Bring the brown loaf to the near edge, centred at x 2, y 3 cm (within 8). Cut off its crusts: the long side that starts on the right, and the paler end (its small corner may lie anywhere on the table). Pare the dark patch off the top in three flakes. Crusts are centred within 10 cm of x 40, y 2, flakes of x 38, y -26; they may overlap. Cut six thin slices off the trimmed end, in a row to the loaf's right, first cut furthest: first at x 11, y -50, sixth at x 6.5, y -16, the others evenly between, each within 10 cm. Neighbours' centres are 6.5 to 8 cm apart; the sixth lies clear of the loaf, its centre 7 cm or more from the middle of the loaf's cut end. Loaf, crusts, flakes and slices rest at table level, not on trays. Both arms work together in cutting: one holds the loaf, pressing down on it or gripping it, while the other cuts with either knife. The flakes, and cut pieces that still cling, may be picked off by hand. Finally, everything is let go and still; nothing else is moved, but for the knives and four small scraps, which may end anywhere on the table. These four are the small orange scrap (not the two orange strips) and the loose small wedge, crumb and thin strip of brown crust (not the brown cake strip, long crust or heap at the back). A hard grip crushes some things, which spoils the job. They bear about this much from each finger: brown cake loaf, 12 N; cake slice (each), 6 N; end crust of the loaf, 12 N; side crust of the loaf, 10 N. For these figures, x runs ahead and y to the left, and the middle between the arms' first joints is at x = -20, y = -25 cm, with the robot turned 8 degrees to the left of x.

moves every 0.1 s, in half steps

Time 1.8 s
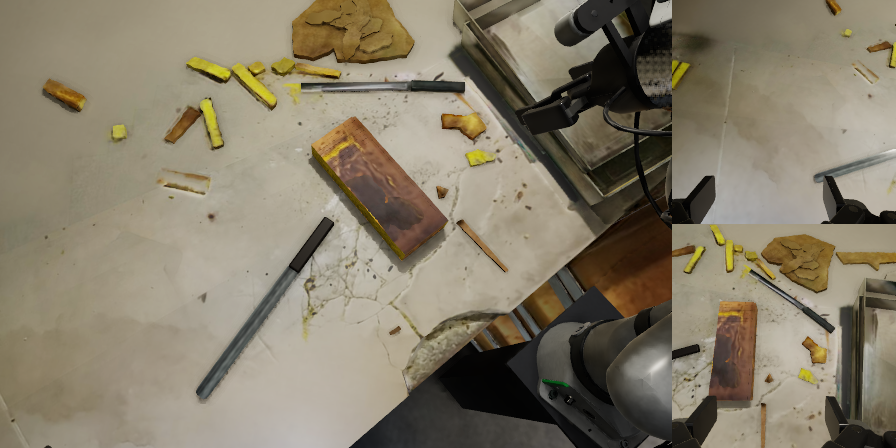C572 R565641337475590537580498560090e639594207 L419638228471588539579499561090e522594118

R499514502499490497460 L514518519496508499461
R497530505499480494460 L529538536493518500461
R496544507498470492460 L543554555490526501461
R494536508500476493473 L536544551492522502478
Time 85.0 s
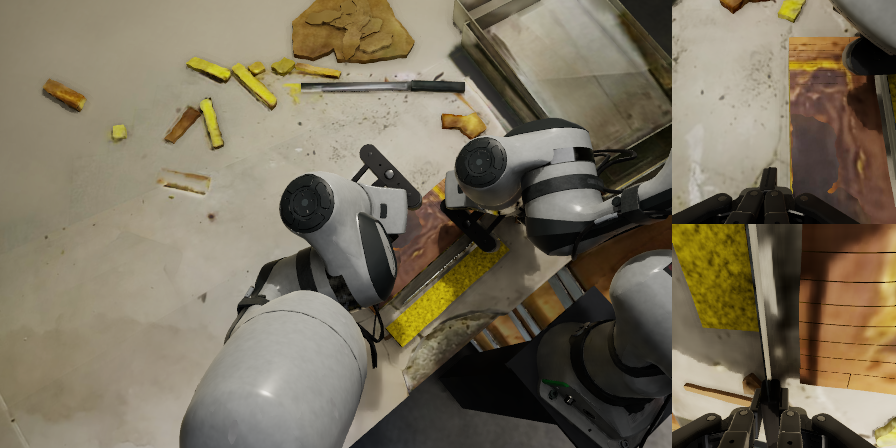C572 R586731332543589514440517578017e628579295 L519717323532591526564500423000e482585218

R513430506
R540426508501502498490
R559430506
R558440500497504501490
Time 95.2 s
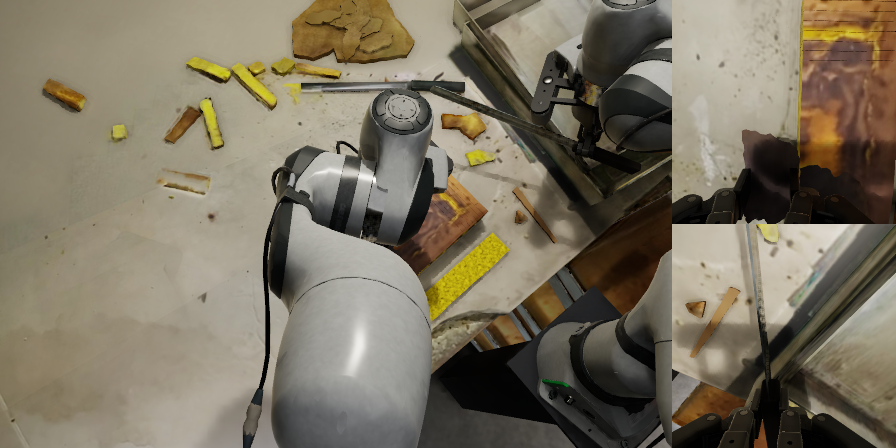C572 R611705349527596489538500592017e652582270 L518716324500600501566501425036e495590222

L448510552
L442514555
L438516557
L430516561
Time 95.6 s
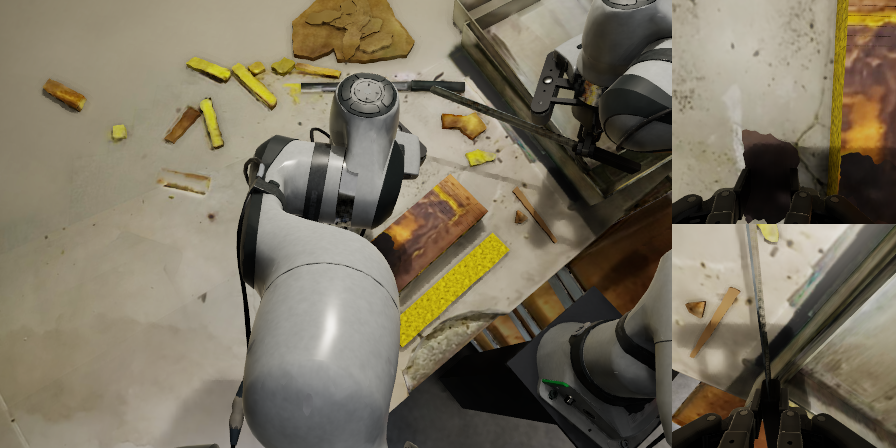C572 R611705349527596489538500592017e652582270 L506716330500600501566501425036e491592225

L445514553
L443524553
L442534555
L442540555
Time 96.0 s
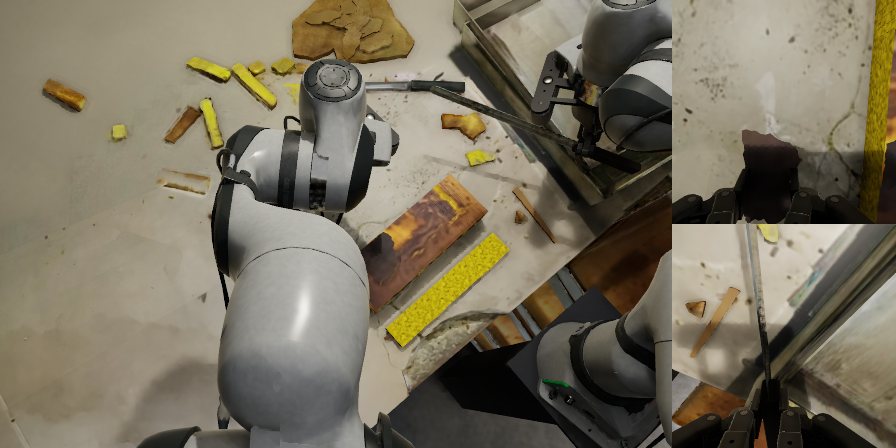C572 R611705349527596489538500592017e652582270 L496717336500600501566501425036e488596229

L445560553
L455578549
L472572539
L484570535
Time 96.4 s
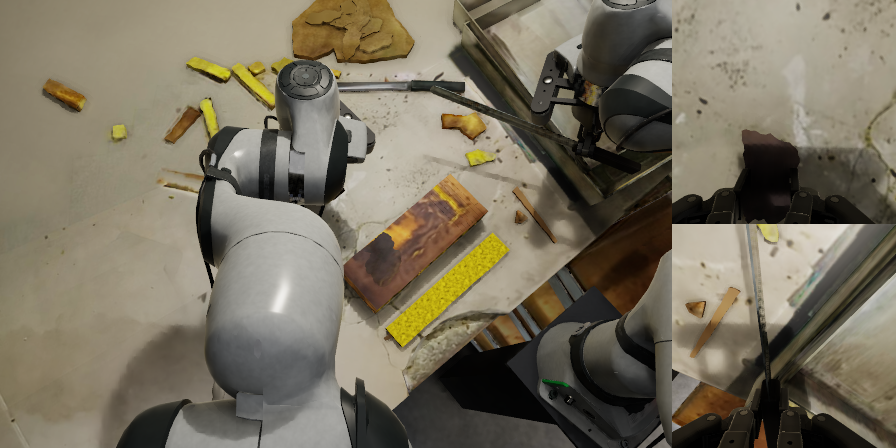C572 R611705349527596489538500592017e652582270 L489725340500600500566500425036e486603233

L489566534
L494556530
L497552527
L499538523
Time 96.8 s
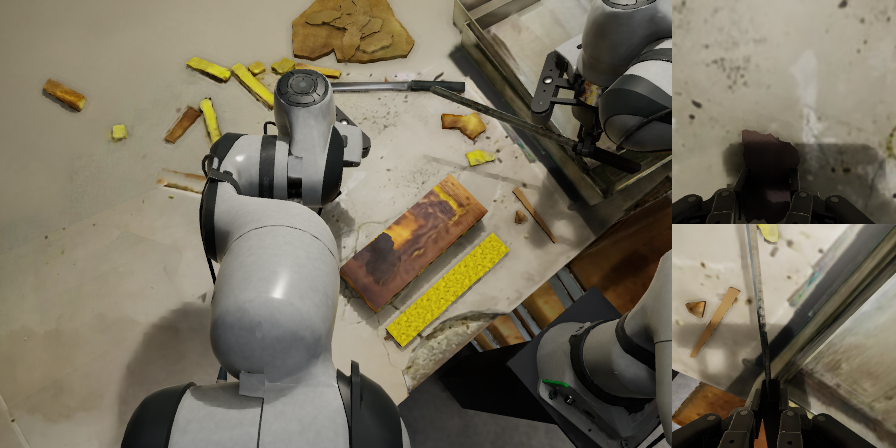C572 R611705349527596489538500592017e652582270 L488732341500600500566500425036e485607236

L500526522
L499516519500504500526
L499512519500504500526
L499510516500504500526
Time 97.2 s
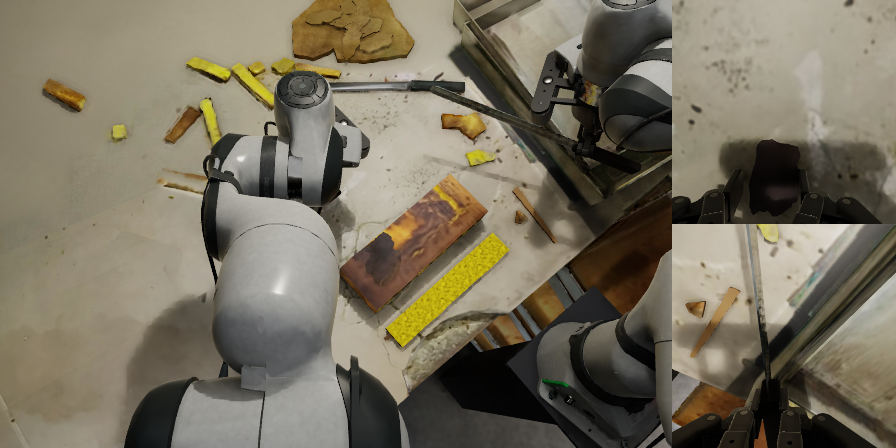C572 R611705349527596489538500592017e652582270 L488734342500600500565500424056e485609238

L501508513500502500513
L504506505
L504502501
L505498496
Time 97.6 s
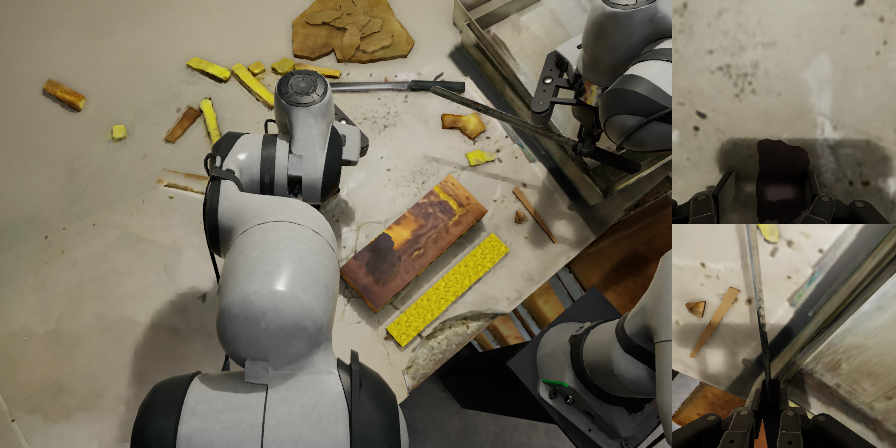C572 R611705349527596489538500592017e652582270 L487735344499600500564501423063e485612239

L506494494
L503494495
L501496496
L501496496
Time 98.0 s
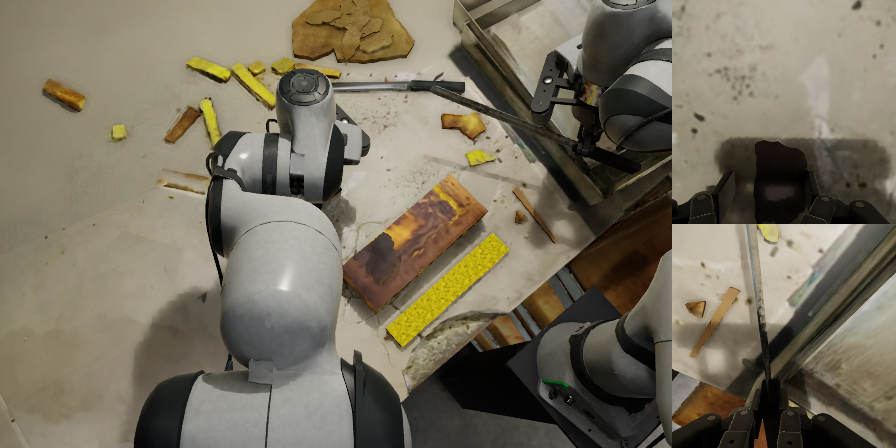C572 R611705349527596489538500592017e652582270 L488735344499600500565500424063e486611239

L499496494
L501496496
L502468494
L503438492
L518414469
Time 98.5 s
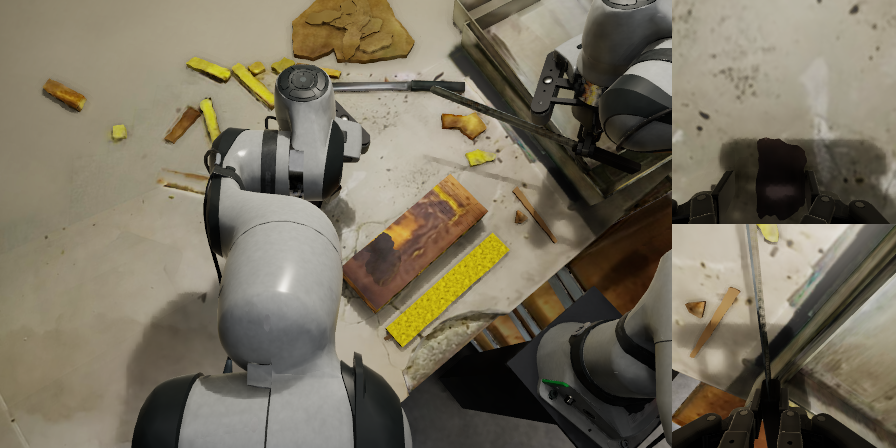C572 R611705349527596489538500592017e652582270 L488732344500600500565500424063e486609237

L535398444
L549414420
L557434401
L559452395
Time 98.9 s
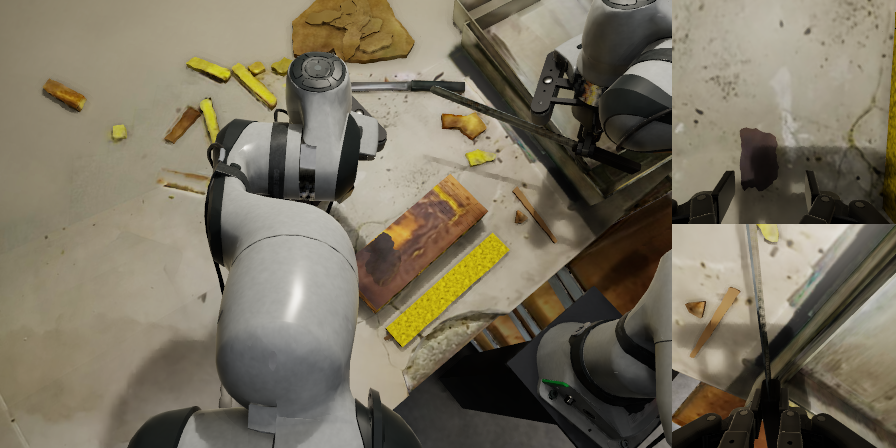C572 R611705349527596489538500592017e652582270 L494719337500600499563500422063e488599231

L541472417
L542484420502492501500
L544492421503488499500
L552496415503486499500
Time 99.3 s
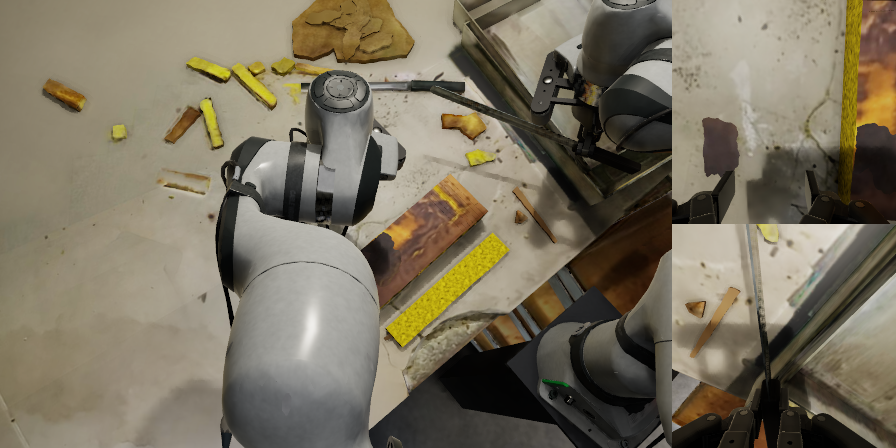C572 R611705349527596489538500592017e652582270 L501716327500600498565499424063e490591224

L542496430504488501500
L545496426504488501500
L547498423504486501500
L550502418504486501500
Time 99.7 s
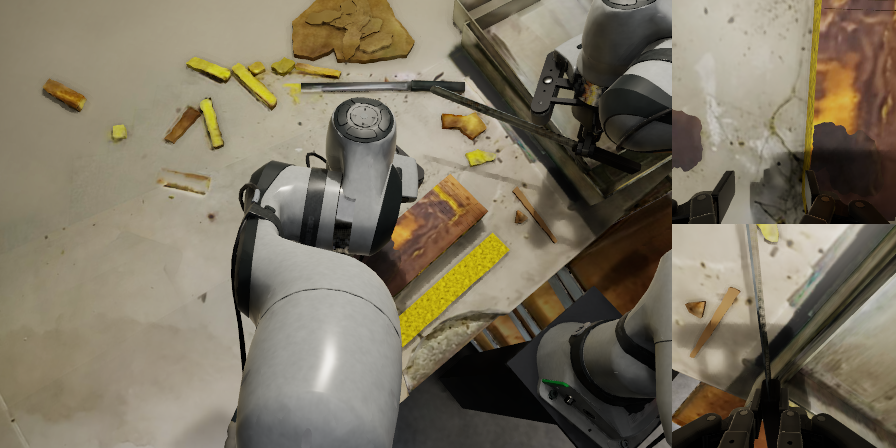C572 R611705349527596489538500592017e652582270 L507716317500600498569498427063e492587219

L542502430504488501500
L538500436504490501500
L532498445504490501500
L528496451506492502500
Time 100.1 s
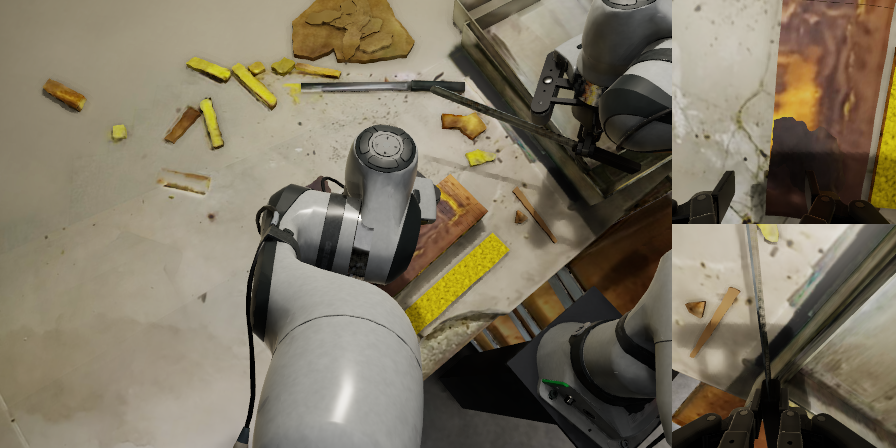C572 R611705349527596489538500592017e652582270 L513717309500600497571498430063e493583215

L525496456506492502500
L523496462506492502500
L520496467504494501500
L516496472504494501500
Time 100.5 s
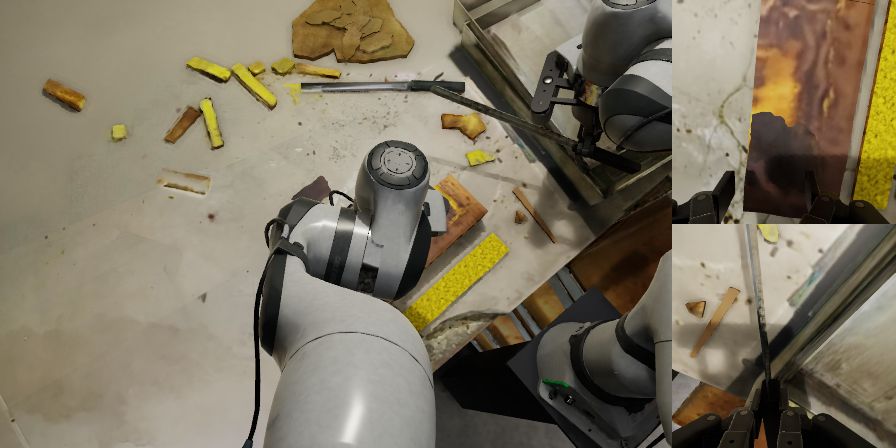C572 R611705349527596489538499592017e652582270 L516718305500600497573498431063e494582212

L515496474506494502500
L517496475506494502500
L517496475506496502500
L514494478506496502500
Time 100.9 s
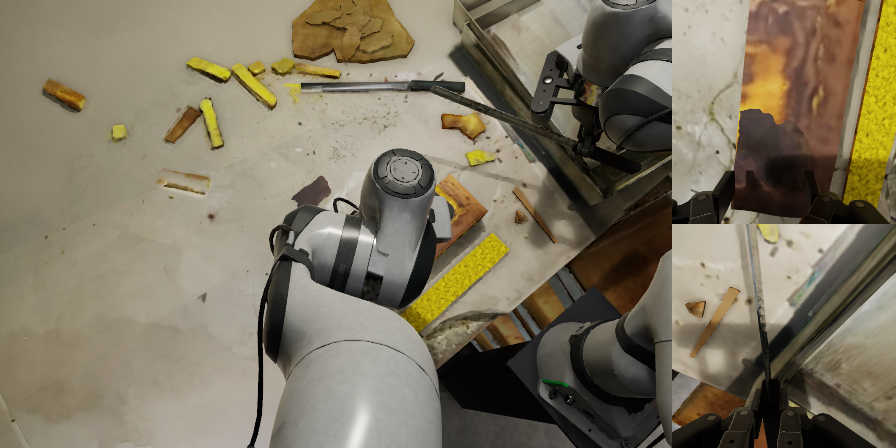C572 R611705349527596489538499592017e652582270 L517718302500600497574498433063e494581211

L510494485506496502500
L505494489506498502500
L504494491506498502500
L503494492506498502500
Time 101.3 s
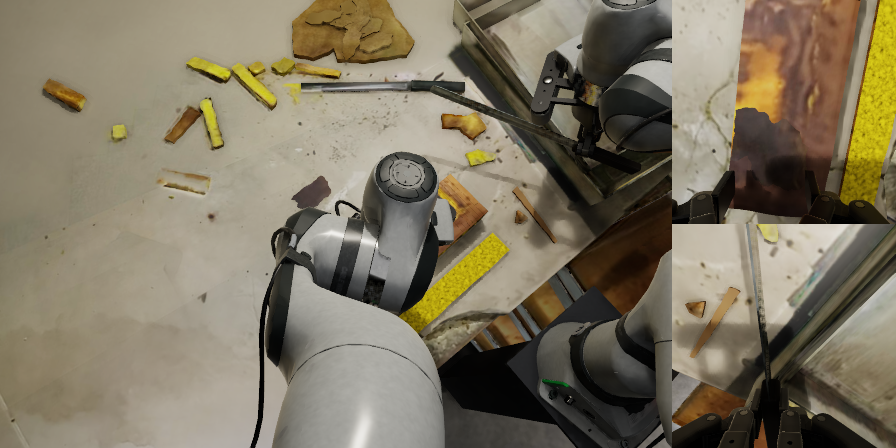C572 R611705349527596489538499592017e652582270 L518718301500600497574498433063e494580210

L504494493506498502500
L503494492
L499496494
L495496497
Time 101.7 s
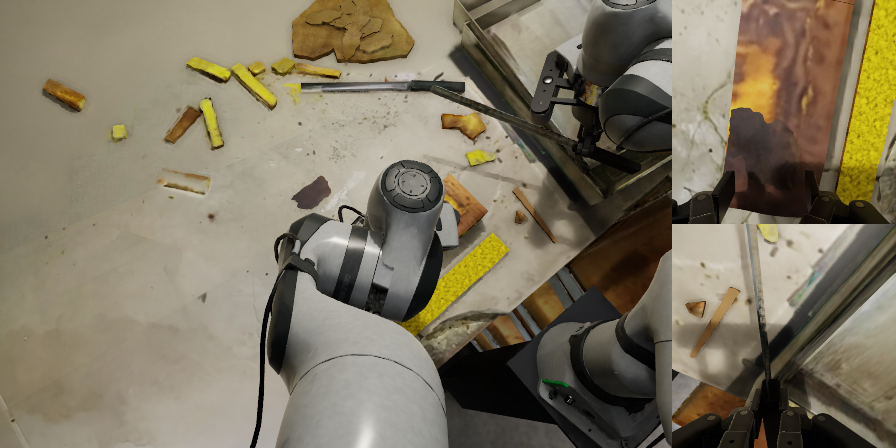C572 R611705349527596489538499592017e652582270 L519717300500600499575500434063e494580209

L494500501
L495500504
L497502505
L498502503
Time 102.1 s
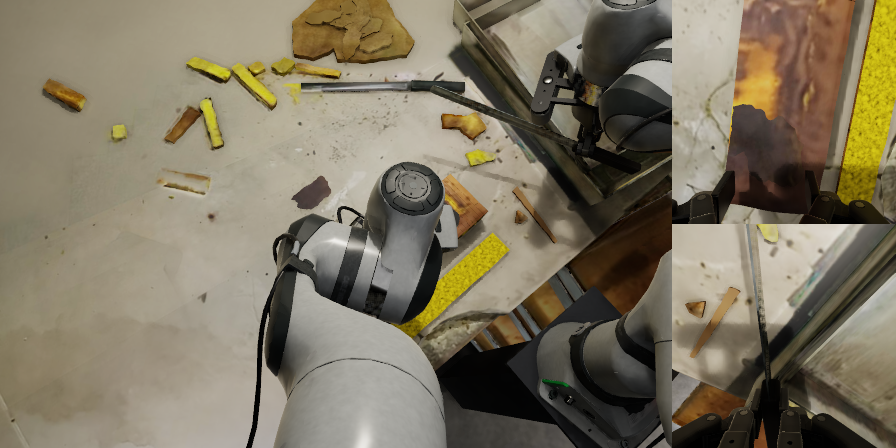C572 R611705349527596489538499592017e652582270 L518717300499600500575501434063e494579208

L501502503
L501502503
L501502503
L501502503
L501502503
L501502503
L501502503
L501502503
L501502503
L501502503
L501502503
L501502503
L501502503
L497502501
L494502498
L494502498
L495502497
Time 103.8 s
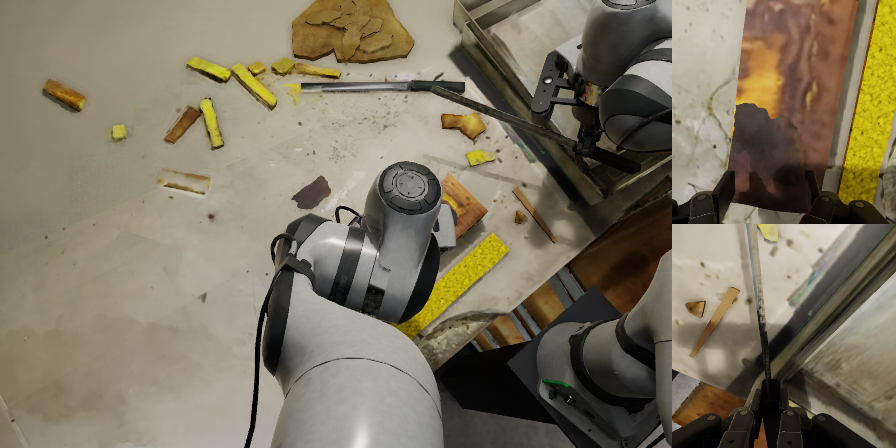C572 R611705349527596489538499592017e652582270 L518717300499600500575501434063e494579208

L498520496
L498538496
L499550497
L498554496
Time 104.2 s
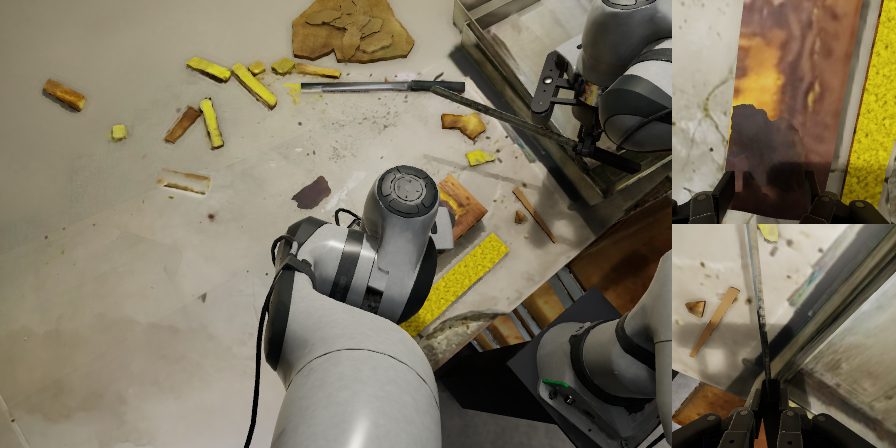C572 R611705349527596489538499592017e652582270 L518721300499600500575500434063e494581210

L498546496
L498536496
L498520499
L498508499
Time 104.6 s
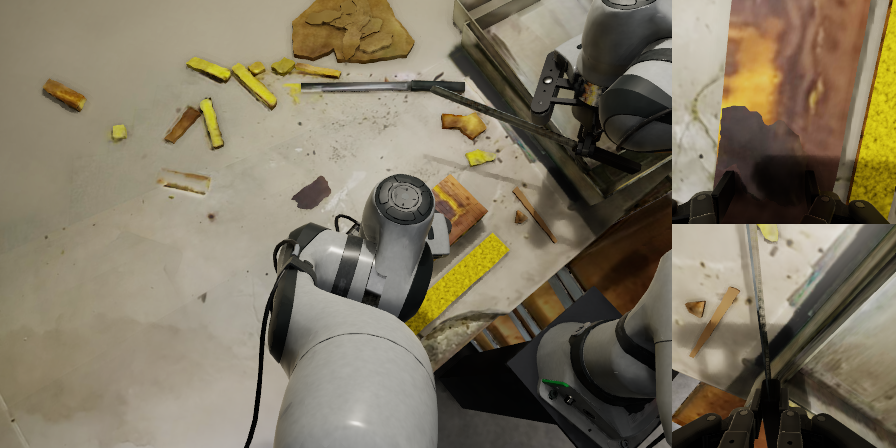C572 R611705349527596489538499592017e652582270 L518726300499600499575500433063e495583213

L498506499
L498506499
L498506499500502500478
L498506499500502500478
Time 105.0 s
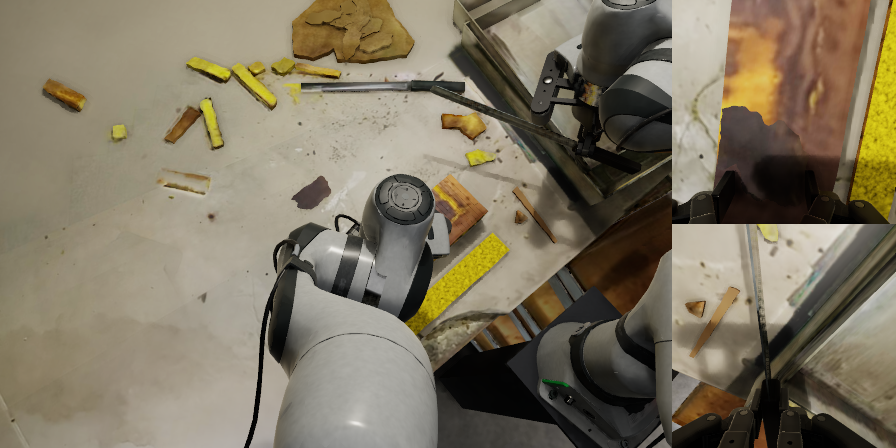C572 R611705349527596489538499592017e652582270 L518725300499600500574500433055e495583213

L498506499500502500479
L494510498500500500494
L491512499
L491510499
L491510499
L491510499
L491510499
L491510499
L491510499
L491510499
L491510499
L491504499
L491496499
L491484499
L491474499
L491456499
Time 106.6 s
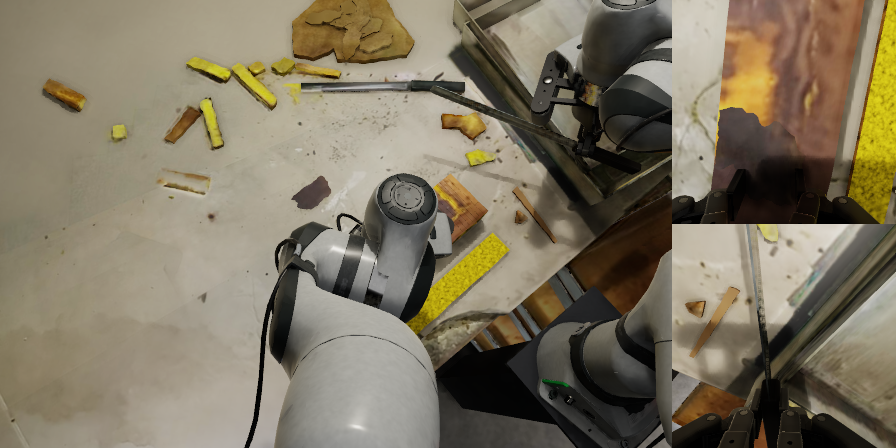C572 R611705349527596489538499592017e652582270 L519725300500600500574500433045e495582213

L492438497
L492440497
L492444497
L496458492
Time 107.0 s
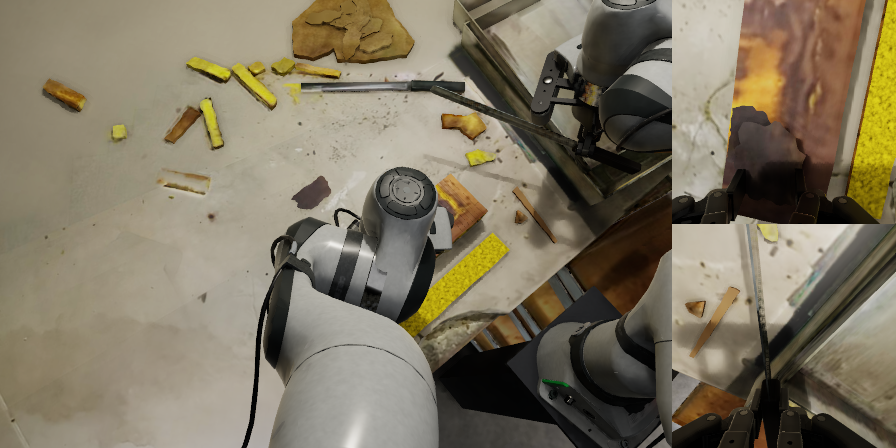C572 R611705349527596489538499592017e652582270 L518721301499600501575501434045e494581211

L499470490
L502478487
L502480487
L502480489
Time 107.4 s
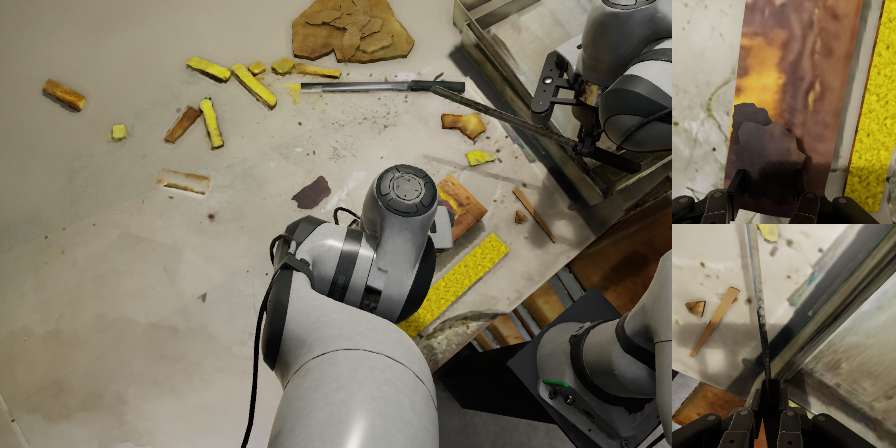C572 R611705349527596489538499592017e652582270 L517719300499600500575501434045e494580210

L502484494
L501490496
L501498496
L501502496
